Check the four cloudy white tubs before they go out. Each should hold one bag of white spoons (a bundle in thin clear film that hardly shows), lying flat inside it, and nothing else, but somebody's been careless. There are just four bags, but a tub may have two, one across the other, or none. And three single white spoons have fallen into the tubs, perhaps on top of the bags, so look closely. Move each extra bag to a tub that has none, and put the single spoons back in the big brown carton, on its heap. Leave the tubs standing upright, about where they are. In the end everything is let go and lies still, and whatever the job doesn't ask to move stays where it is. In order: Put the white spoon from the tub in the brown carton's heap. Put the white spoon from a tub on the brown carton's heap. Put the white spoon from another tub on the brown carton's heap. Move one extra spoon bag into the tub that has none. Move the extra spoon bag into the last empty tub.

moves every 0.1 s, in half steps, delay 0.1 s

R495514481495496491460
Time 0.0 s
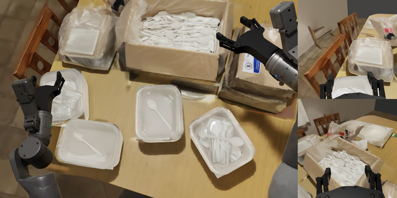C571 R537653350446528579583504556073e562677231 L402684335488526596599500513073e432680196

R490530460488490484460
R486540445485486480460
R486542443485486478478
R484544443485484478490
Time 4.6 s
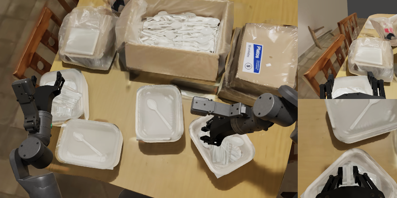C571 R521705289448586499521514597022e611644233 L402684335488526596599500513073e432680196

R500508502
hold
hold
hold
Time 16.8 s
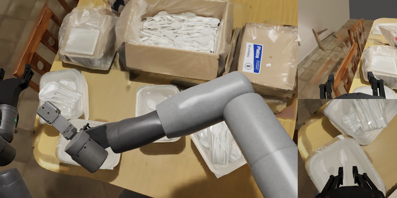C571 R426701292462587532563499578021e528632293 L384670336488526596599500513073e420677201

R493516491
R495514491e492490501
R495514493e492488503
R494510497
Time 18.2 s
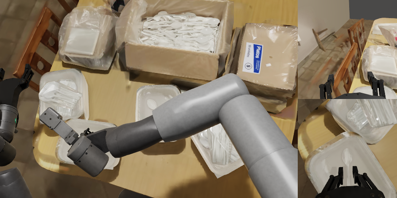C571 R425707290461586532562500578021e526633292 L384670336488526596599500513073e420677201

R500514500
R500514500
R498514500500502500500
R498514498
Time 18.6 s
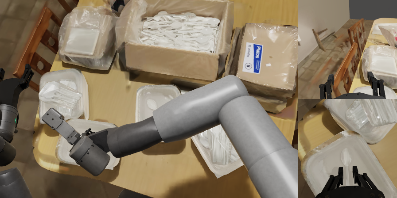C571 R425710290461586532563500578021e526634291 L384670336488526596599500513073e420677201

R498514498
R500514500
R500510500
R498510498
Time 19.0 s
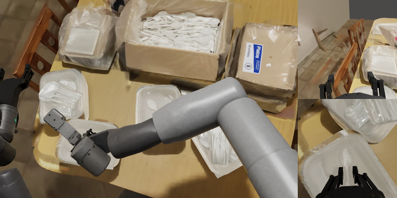C571 R425713290461586532563500577021e526635291 L384670336488526596599500513073e420677201

R498512498
R499514496
R498514498
R498514498
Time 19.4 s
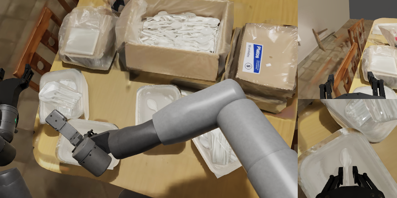C571 R425715290461586532563500577021e525636290 L384670336488526596599500513073e420677201

R500514498
R500514498
R498514498e501518490
R499514496e501520490
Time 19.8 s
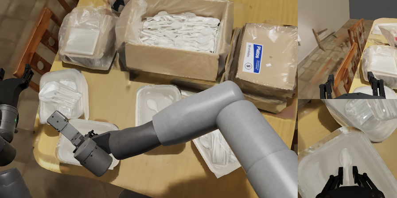C571 R425717291461586532563500578021e525637290 L384670336488526596599500513073e420677201

R500500500500500500500
R500500500
R502500500
hold
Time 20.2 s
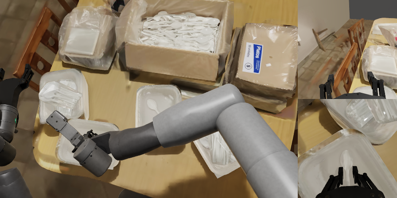C571 R424717291460586533563500578021e525639289 L384670336488526596599500513073e420677201

R502504498500500500480
R502506498500500500480
R500506498500500500489
R502504498
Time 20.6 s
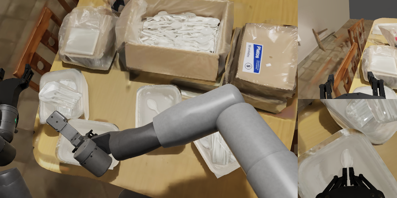C571 R424718291460585533563500578005e526639289 L384670336488526596599500513073e420677201

R502504498
R502504498
R502504498
R502504498
R502504498
R502504498
R506470503
R509434507
R516416531500500498496
R528420546
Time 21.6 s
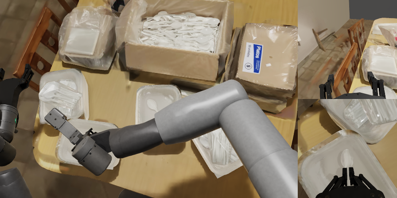C571 R426711292461586532563500578005e528636291 L384670336488526596599500513073e420677201

R536438558500502498496
R536450556
R538462556500500498496
R538466556
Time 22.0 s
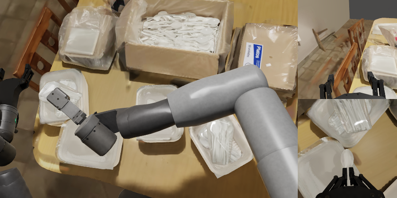C571 R433700302463587532564499577005e535629296 L384670336488526596599500513073e420677201

R540468558500500498496
R540470558
R542470559502500498496
R542472559
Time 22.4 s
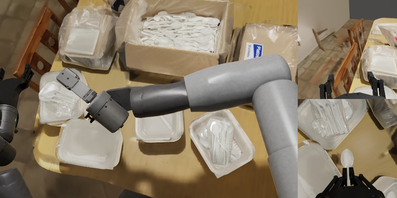C571 R441695313464588531563498577005e544624299 L384670336488526596599500513073e420677201

R540470558500502498496
R542470561
R542470561500502498496
R544472561
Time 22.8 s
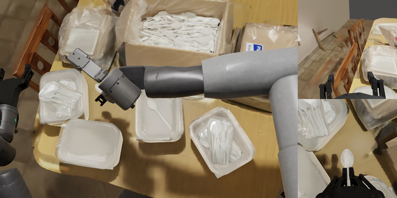C571 R450690324466589531563497577005e552620300 L384670336488526596599500513073e420677201

R542470561500500498496
R542470563
R542470563500502498496
R544472561
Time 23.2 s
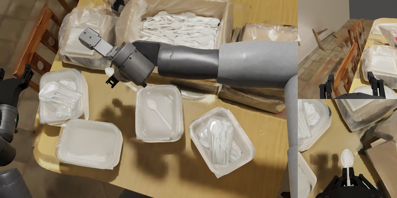C571 R458686335467589530563497577005e558616300 L384670336488526596599500513073e420677201

R542470561502502498496
R544470561
R542470561500500498496
R544472561
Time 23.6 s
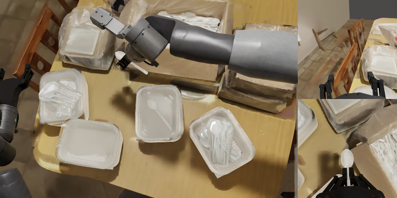C571 R467681346469590530563496577005e562612300 L384670336488526596599500513073e420677201

R542470561500502498496
R544470561e506456501
R542470561500502498496e502450500
R549468566503502494496
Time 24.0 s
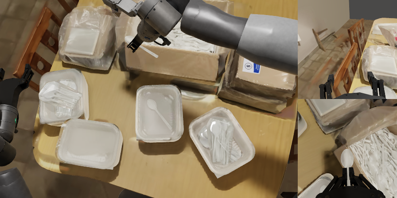C571 R475677357470591529563496577005e565607300 L384670336488526596599500513073e420677201

R546470561
R542472559
R544474559500502498496e490460499
R546478559e482454499
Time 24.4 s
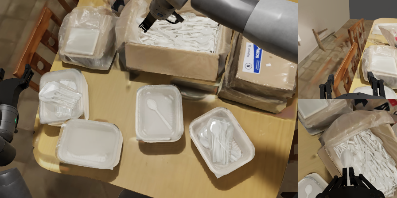C571 R484672368471591529563495577005e564602300 L384670336488526596599500513073e420677201

R545484565503502494496
R545496563
R539520554
R536538548501502496496
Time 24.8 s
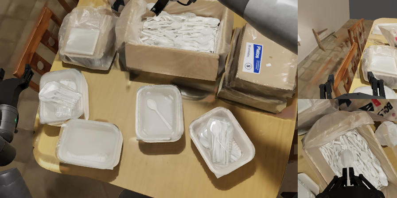C571 R493671380473592530564494577005e560597300 L384670336488526596599500513073e420677201

R524560530
R514570518
R509576507499500496496
R504578501
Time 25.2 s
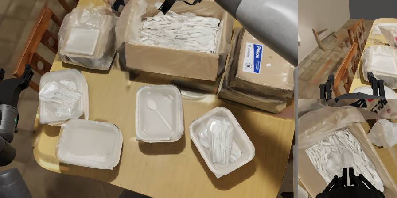C571 R497682387475592530564492576005e555602301 L384670336488526596599500513073e420677201

R499578496
R501578496498500498496
R500548498
R498542498
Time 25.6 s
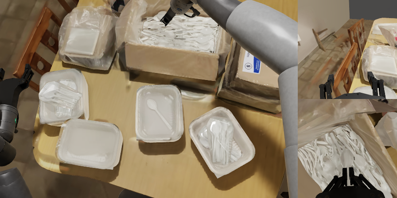C571 R498696386477593529564492577005e551609301 L384670336488526596599500513073e420677201

R498542502500500498496
R499550496
R497528495
R500522498
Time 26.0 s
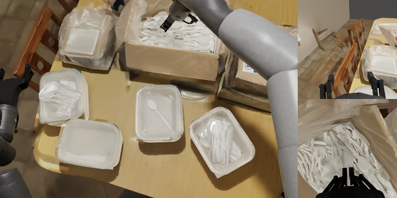C571 R497704386478593529564491577005e548614301 L384670336488526596599500513073e420677201

R500522500
R498524498
R498520498498500498496
R498516500
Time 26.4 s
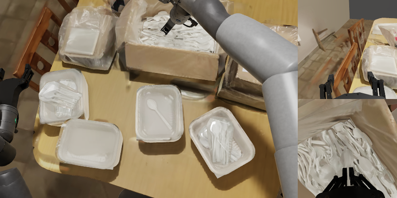C571 R498708386478593529564491576005e546617300 L384670336488526596599500513073e420677201

R496514499
R498514500
R498514498
R498512498
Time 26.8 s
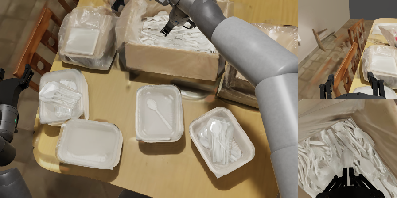C571 R498711387479593529564491576005e544619300 L384670336488526596599500513073e420677201

R498506500
R496502499
hold
hold
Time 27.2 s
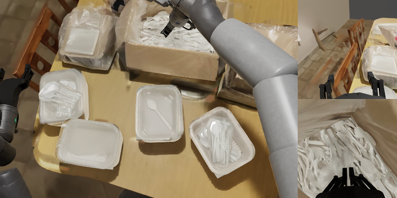C571 R498712386479593529564491576005e543620300 L384670336488526596599500513073e420677201

hold
R498500500500500500517
R498498500500500500517
R500498500500500500514
hold
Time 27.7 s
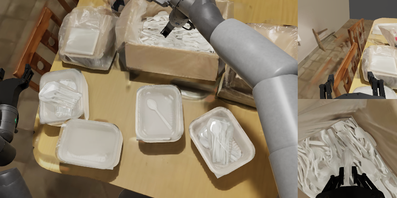C571 R497712386479593529564491576019e543620300 L384670336488526596599500513073e420677201

hold
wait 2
R499468490
R497436479
R490404470500504502500
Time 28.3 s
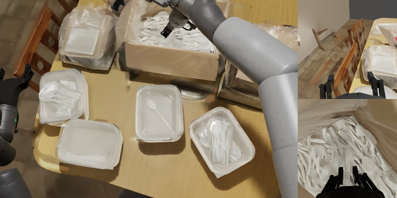C571 R498709385480594529564491576020e547617300 L384670336488526596599500513073e420677201

R487392464499506504500
R484398455499506506500
R485410449499506504500
R484438441497504504500
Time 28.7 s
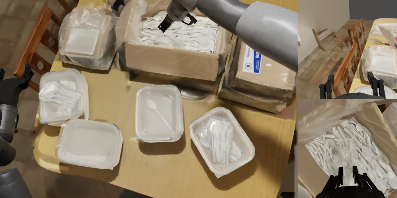C571 R497690377480594529568492572020e561606300 L384670336488526596599500513073e420677201

R484454439
R487476434500504502500
R486486431500504502500
R484504429498504502500e525486492
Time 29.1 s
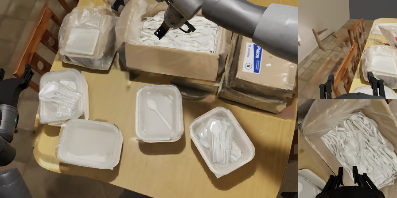C571 R494682365480594529571493570020e570604298 L384670336488526596599500513073e420677201

R488514432498504502500e521484493
R491518434500504500500
R491520434498504502500
R490524432498504502500
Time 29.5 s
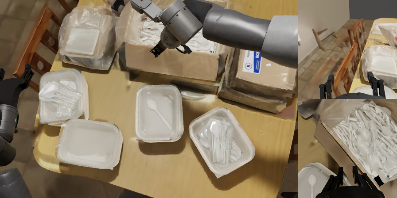C571 R492684351480593529574495567020e574602297 L384670336488526596599500513073e420677201

R492528432498504502500
R490530428496504501500
R492528430
R490528430498504500500
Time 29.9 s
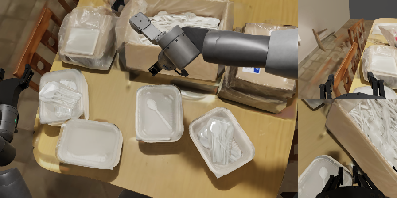C571 R490689338480594529576497565020e576604296 L384670336488526596599500513073e420677201

R490530430498506502500e507536497
R490534430e507542497
R490534430496504501500
R492522456
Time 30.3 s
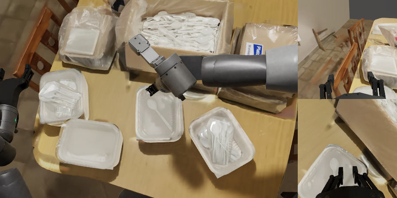C571 R488694326480594529579497562020e577609296 L384670336488526596599500513073e420677201

R491522462498502502500
R493526463
R494528457496502499500
R496518473
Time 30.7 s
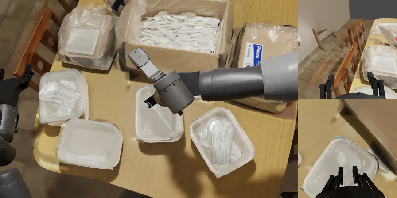C571 R487698318480594529580498560020e577612296 L384670336488526596599500513073e420677201

R498518484e500522498
R500522488500502502500e501526496
R498524486
R499520490
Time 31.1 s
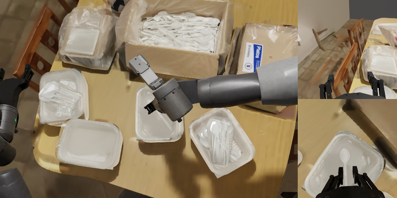C571 R486702315480594529581499559020e576615296 L384670336488526596599500513073e420677201

R499518490
R497516490
R497516492498502500500
R497516492
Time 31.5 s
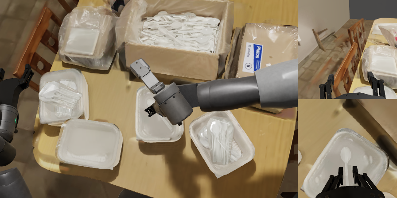C571 R486704314480594529581499559020e576617295 L384670336488526596599500513073e420677201

R499512494
R499506496
hold
hold
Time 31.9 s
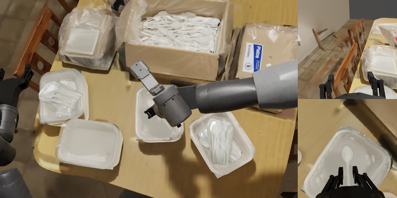C571 R486706313480594528581500558020e575618295 L384670336488526596599500513073e420677201

hold
R500508500
R500514500
R500516498
R500516498
R500514500
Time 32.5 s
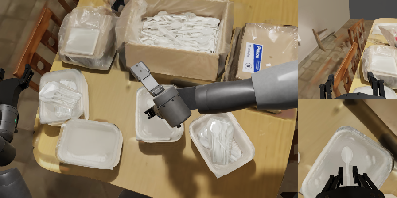C571 R486708313481594529581499558020e575619295 L384670336488526596599500513073e420677201

R500514500
R500516498
R500516498
R500516498
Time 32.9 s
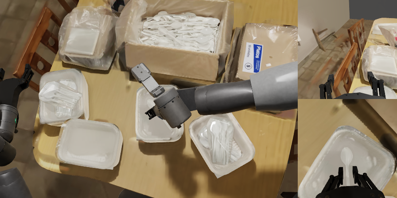C571 R486711314481594529581499558020e574620295 L384670336488526596599500513073e420677201

R498512500
R498512498
R498514498
R500516498
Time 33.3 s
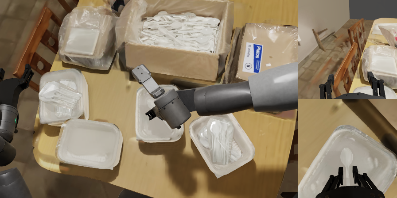C571 R486713314481594529582499558020e574621295 L384670336488526596599500513073e420677201

R500516498e503516494
R500514498e503516494
R500516498
R500514500
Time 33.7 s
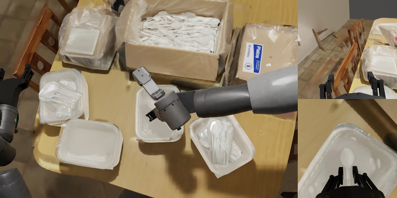C571 R486716314480594528581499558020e574623295 L384670336488526596599500513073e420677201

R500500500
R500500500
R500500500
hold
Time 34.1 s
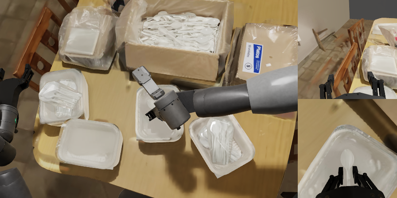C571 R486716314480594529581500558020e574623295 L384670336488526596599500513073e420677201

hold
hold
R502502500502500500480
R502506500502500500480
R500506498500500500489
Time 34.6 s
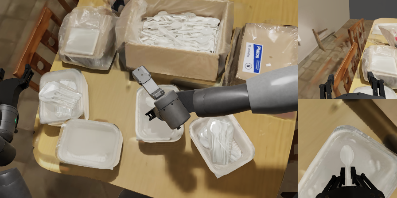C571 R486716314480594529581499558009e574623295 L384670336488526596599500513073e420677201

R501504496
R501502496
R501502496
R501502496
R500502498
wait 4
R500466500
R502432500500498498496
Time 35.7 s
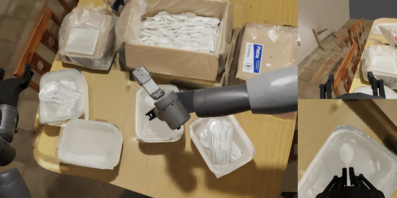C571 R486716314481594528582499558006e574623295 L384670336488526596599500513073e420677201

R502400529507494497496
R505390549509492495496
R511404566509494495496
R512424570507496495496
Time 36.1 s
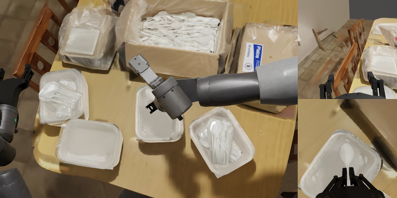C571 R488700317483594528579496561006e576615295 L384670336488526596599500513073e420677201

R518442573505498495496
R516450575507498497496
R517458575507498497496
R519462576505498497496
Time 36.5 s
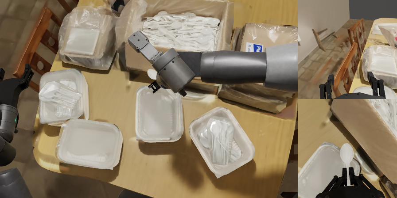C571 R491690330486594530577491564006e577609296 L384670336488526596599500513073e420677201

R519462578505498497496
R519462578507498497496
R517462575507498497496
R516464573505496497496
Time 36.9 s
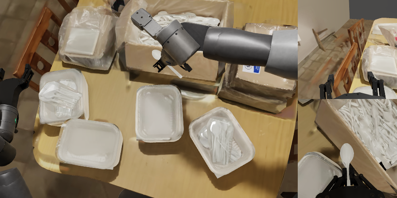C571 R496684344488594531575488565006e577606296 L384670336488526596599500513073e420677201

R518464573505496495496
R518464573505498495496
R517470575505498497496
R517478575505498497496e475478508
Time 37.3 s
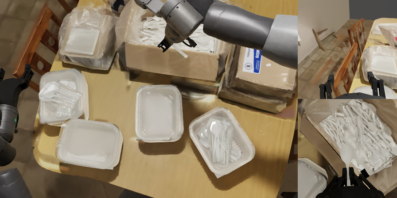C571 R500679357491594533572483567006e574605297 L384670336488526596599500513073e420677201

R520496572503498496496e468480510
R521502576503496494496
R521522568503498494496
R516538557503498494496
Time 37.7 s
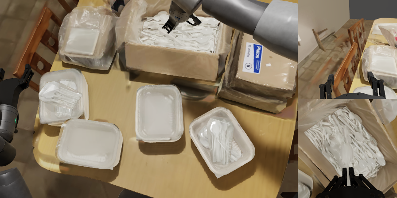C571 R503679372493594534570480569006e568603299 L384670336488526596599500513073e420677201

R514554542501496494496e458498508
R513558538503496494496e456498508
R515558536505496493496
R512560530503498492496
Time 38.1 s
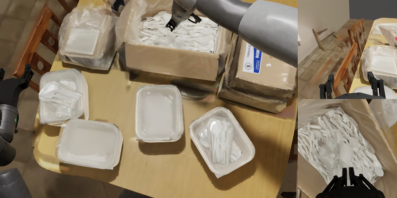C571 R506691380495594535567478571006e560605300 L384670336488526596599500513073e420677201

R509564522501498494496
R505554519503498494496
R506542517
R501522508
